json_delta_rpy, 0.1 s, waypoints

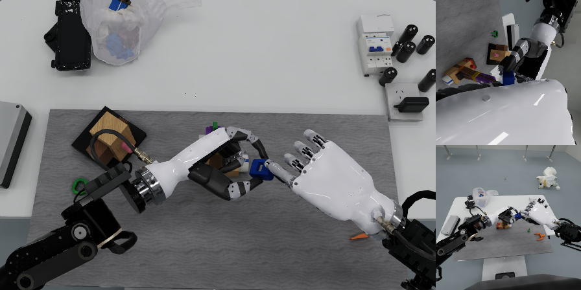R 352 -69 366, 22 82 -53, 15 51 84, 17, tips -55 117 183, -63 160 203, -63 120 151, -83 124 141, -103 129 132. L 353 -56 357, -25 -97 5, 97 -26 -1, 27, tips 36 114 188, 39 178 198, 43 127 147, 64 131 139, 85 135 132. Camera 150 3 977, 36 1 -93, 2 -100 0

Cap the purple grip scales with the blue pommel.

{"right": {"position": {"x": -0.2, "y": 0.1, "z": 0.3}, "rotation": {"roll": -0.4, "pitch": 0.2, "yaw": 0.1}, "grip": 0.27, "index": {"index_x": 0.0, "index_y": -0.2, "index_z": -0.1}, "middle": {"middle_x": 0.0, "middle_y": 0.0, "middle_z": -0.1}}, "left": {"rotation": {"roll": 0.2, "pitch": -0.2, "yaw": 0.1}, "grip": 0.00, "thumb": {"thumb_x": 0.0, "thumb_y": -0.2, "thumb_z": 0.0}, "middle": {"middle_x": 0.0, "middle_y": 0.0, "middle_z": -0.1}}}
